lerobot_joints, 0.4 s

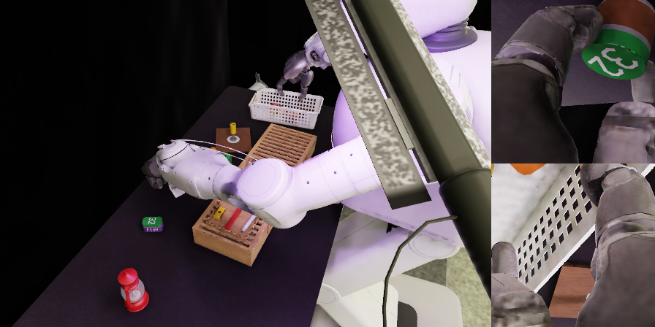R joints 36 -85 40 108 -112 20 -11, 395 -390 115, -1 -12 -99, -100 9 0, 58, tips -56 -60 202, -53 -131 202, -26 -77 96, -5 -81 91, 14 -87 80. L joints 64 -18 23 44 -112 13 -4, 617 105 28, 3 -27 -96, 99 11 0, 29, tips -43 77 196, -43 117 196, -22 72 103, -2 75 100, 16 82 88. Camera 82 756 804, 30 -69 -66, -91 -40 1
{"right_j1.pos": 36.3, "right_j2.pos": -84.7, "right_j3.pos": 40.2, "right_j4.pos": 108.0, "right_j5.pos": -111.5, "right_j6.pos": 20.5, "right_j7.pos": -10.5, "right_grip.pos": 62, "right_thumb_x.pos": -55.8, "right_thumb_y.pos": -60.1, "right_thumb_z.pos": 201.9, "right_index_x.pos": -52.8, "right_index_y.pos": -130.5, "right_index_z.pos": 202.0, "right_middle_x.pos": -25.6, "right_middle_y.pos": -77.0, "right_middle_z.pos": 96.2, "right_ring_x.pos": -5.2, "right_ring_y.pos": -81.2, "right_ring_z.pos": 91.4, "right_little_x.pos": 14.0, "right_little_y.pos": -86.7, "right_little_z.pos": 80.5, "left_j1.pos": 64.4, "left_j2.pos": -18.0, "left_j3.pos": 22.6, "left_j4.pos": 43.5, "left_j5.pos": -112.3, "left_j6.pos": 13.2, "left_j7.pos": -4.1, "left_grip.pos": 31, "left_thumb_x.pos": -42.6, "left_thumb_y.pos": 77.3, "left_thumb_z.pos": 196.0, "left_index_x.pos": -42.8, "left_index_y.pos": 116.6, "left_index_z.pos": 196.5, "left_middle_x.pos": -21.9, "left_middle_y.pos": 71.9, "left_middle_z.pos": 103.0, "left_ring_x.pos": -2.0, "left_ring_y.pos": 75.2, "left_ring_z.pos": 100.1, "left_little_x.pos": 16.2, "left_little_y.pos": 82.2, "left_little_z.pos": 87.7}

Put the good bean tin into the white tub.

{"right_j1.pos": 36.3, "right_j2.pos": -84.7, "right_j3.pos": 40.2, "right_j4.pos": 108.0, "right_j5.pos": -111.5, "right_j6.pos": 20.5, "right_j7.pos": -10.5, "right_grip.pos": 65, "right_thumb_x.pos": -55.4, "right_thumb_y.pos": -61.0, "right_thumb_z.pos": 201.9, "right_index_x.pos": -52.5, "right_index_y.pos": -129.7, "right_index_z.pos": 202.0, "right_middle_x.pos": -25.6, "right_middle_y.pos": -77.0, "right_middle_z.pos": 96.2, "right_ring_x.pos": -5.2, "right_ring_y.pos": -81.2, "right_ring_z.pos": 91.4, "right_little_x.pos": 14.0, "right_little_y.pos": -86.7, "right_little_z.pos": 80.5, "left_j1.pos": 64.8, "left_j2.pos": -20.1, "left_j3.pos": 23.3, "left_j4.pos": 48.0, "left_j5.pos": -111.5, "left_j6.pos": 15.5, "left_j7.pos": -6.2, "left_grip.pos": 12, "left_thumb_x.pos": -42.9, "left_thumb_y.pos": 76.4, "left_thumb_z.pos": 196.3, "left_index_x.pos": -42.6, "left_index_y.pos": 115.9, "left_index_z.pos": 196.3, "left_middle_x.pos": -21.9, "left_middle_y.pos": 71.9, "left_middle_z.pos": 103.0, "left_ring_x.pos": -2.0, "left_ring_y.pos": 75.2, "left_ring_z.pos": 100.1, "left_little_x.pos": 16.1, "left_little_y.pos": 82.4, "left_little_z.pos": 87.6}
